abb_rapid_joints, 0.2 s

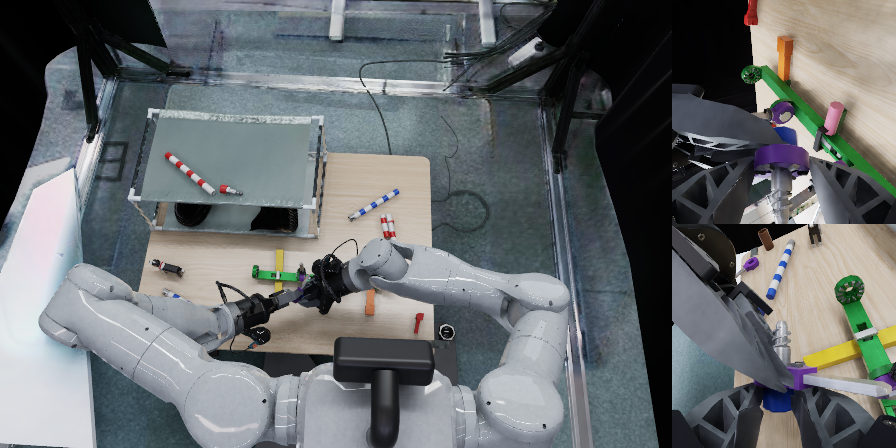R joints -38 -63 -1 -95 64 31 17, 270 148 117, -16 75 -65, 92 -13 -38, 21. L joints -9 -28 87 -109 40 18 43, 276 170 121, 47 -76 -46, -3 50 -86, 34. Camera -23 53 1304, 38 2 -92, 5 -100 0
T_ROB_R: MoveAbsJ [-37.8,-62.9,-0.9,-94.6,63.9,30.9,17.4], vmax, fine, tool0;
T_ROB_R: g_MoveTo 20.8;
T_ROB_L: MoveAbsJ [-9.3,-28.3,86.5,-109.3,40.2,17.5,43.0], vmax, fine, tool0;
T_ROB_L: g_MoveTo 33.7;

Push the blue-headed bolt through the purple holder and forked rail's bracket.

T_ROB_R: MoveAbsJ [-37.8,-62.9,-0.9,-94.6,64.0,31.0,17.4], vmax, fine, tool0;
T_ROB_R: g_MoveTo 8.3;
T_ROB_L: MoveAbsJ [-10.0,-28.1,87.0,-110.1,40.1,17.8,42.1], vmax, fine, tool0;
T_ROB_L: g_MoveTo 48.4;
